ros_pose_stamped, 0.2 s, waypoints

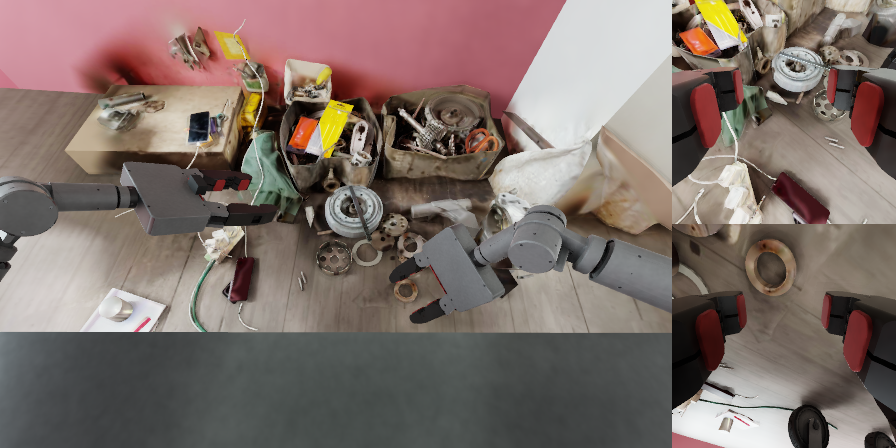R 427 -203 68, 1 34 -94, -90 -41 -16, 105. L 623 206 281, 45 -63 -63, -81 -58 0, 106. Base. Camera 140 -2 962, 51 0 -86, 0 -100 0
right_pose: {position: {x: 0.4272, y: -0.2030, z: 0.0683}, orientation: {x: -0.836, y: 0.521, z: 0.090, w: 0.150}}
right_gripper: {position: 0.1050}
left_pose: {position: {x: 0.6232, y: 0.2065, z: 0.2808}, orientation: {x: 0.803, y: -0.414, z: 0.380, w: 0.197}}
left_gripper: {position: 0.1060}
base: {forward: 0.0000, left: 0.0000, turn_left: 0.000}

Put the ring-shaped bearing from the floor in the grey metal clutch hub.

right_pose: {position: {x: 0.4336, y: -0.2049, z: 0.0669}, orientation: {x: -0.772, y: 0.590, z: 0.123, w: 0.202}}
right_gripper: {position: 0.1053}
left_pose: {position: {x: 0.6231, y: 0.2064, z: 0.2810}, orientation: {x: 0.803, y: -0.415, z: 0.380, w: 0.197}}
left_gripper: {position: 0.1057}
base: {forward: 0.0000, left: 0.0001, turn_left: 0.000}
